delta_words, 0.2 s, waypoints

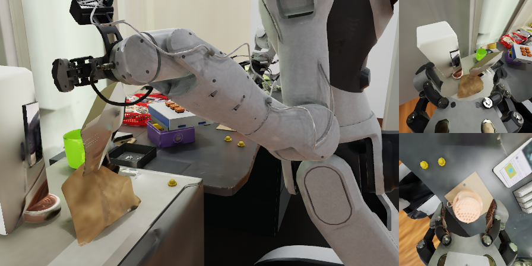R 148 450 1510, -41 87 -27, -53 1 85, 100. L -221 188 843, -67 25 70, 72 1 69, 120. Camera 543, 0 35 94, 100 1 0

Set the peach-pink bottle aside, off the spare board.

R down 1 away 1 tipaway 0 close 24
